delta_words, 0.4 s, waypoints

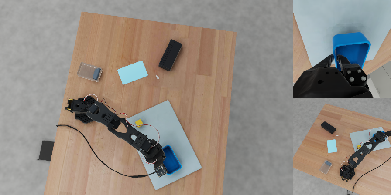R 61 1236 54, 34 91 -24, 85 -19 48, 6. Camera 1292, 0 97 23, 100 0 0

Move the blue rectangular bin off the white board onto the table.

R left 147 up 10 away 8 tipnear 1 cw 16 tipleft 1 close 6
